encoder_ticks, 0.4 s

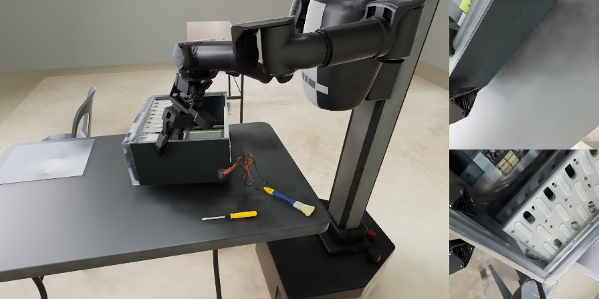R joints -10 -22 10 -118 57 72 65, 503 -352 152, 60 -9 -80, 43 -81 41, 26. L joints -90 11 -98 -64 -96 -68 -14, 593 59 159, 38 3 -93, 75 57 32, 29. Camera 549 900 709, -15 -82 -55, -98 18 0
1938,1799,2167,706,2691,2870,2784,26,1019,2174,928,1322,959,1279,1893,29

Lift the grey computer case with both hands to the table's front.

1967,1791,2152,656,2696,2863,2778,0,1037,2214,996,1250,993,1250,1798,0
